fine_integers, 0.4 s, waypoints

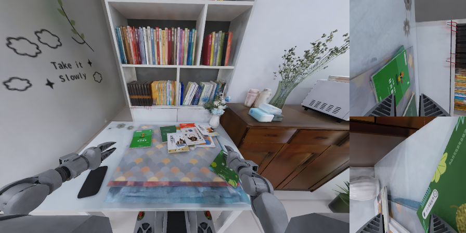R 380 -369 44, 90 -16 -41, -41 8 -91, 58. L 316 385 150, 91 -17 -37, 37 -7 93, 30. Base. Camera -120 24 609, 87 -2 -49, -1 -100 2
38050,-36864,4420,-13966,16705,-10728,5772,31595,38499,15016,15917,13171,8925,3007,0,0,0

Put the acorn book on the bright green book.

36452,-36647,4420,-14044,16739,-10686,5878,31583,38546,14939,15976,13178,8917,2961,-101,49,6
